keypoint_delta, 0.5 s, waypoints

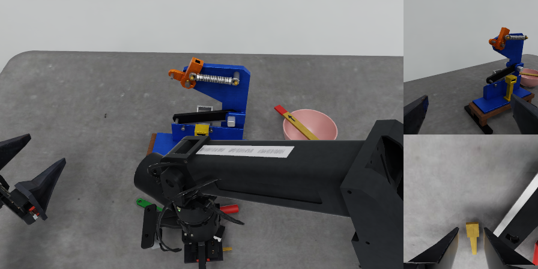R 12 595 271, 14 99 3, -2 -2 100, 23. L -241 407 333, 59 0 81, 81 -1 -59, 80. Camera 618, 0 74 67, 100 0 0

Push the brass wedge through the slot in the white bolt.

R505511501503501498494501506 L500500500503500497496501503
